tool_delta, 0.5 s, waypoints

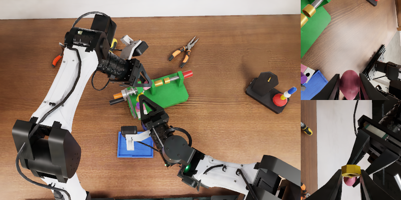R -24 660 253, -46 -3 89, 3 -100 -2, 21. L -15 656 305, 73 68 -10, 62 -71 -34, 22. Camera 883, 0 93 36, 100 1 0

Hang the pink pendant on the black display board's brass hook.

R500500500500500500487 L490500498500500500486
